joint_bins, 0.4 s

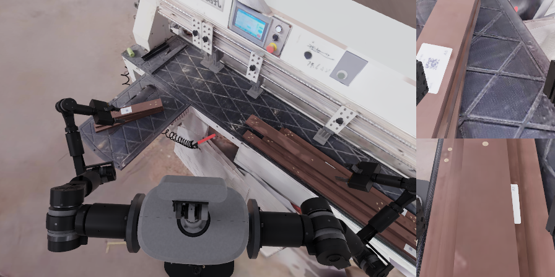R joints -116 45 160 -94 95 115 -75, 326 -686 138, 42 55 -72, 80 -60 1, 80. L joints -117 -78 77 -96 -52 106 51, 589 455 139, 31 -65 -69, -87 -49 8, 80. Camera -112 -35 1287, 45 1 -89, 4 -100 1

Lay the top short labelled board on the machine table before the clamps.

128 128 128 128 128 128 128 255 113 137 124 168 99 124 178 255
